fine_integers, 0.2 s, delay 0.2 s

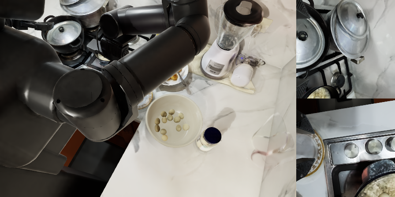R 286 -65 109, 2 2 -100, 99 -13 1, 46. L 373 342 252, 79 -19 -58, -25 -97 -2, 103. Camera -80 -374 870, 40 19 -90, 42 -91 -1
28608,-6507,10881,-23644,-20661,-359,4631,37314,34191,25172,26877,-3551,13837,10300

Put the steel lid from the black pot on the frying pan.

27124,-10320,13363,-24067,-20134,-49,4617,37314,34191,25172,26877,-3551,13837,10300
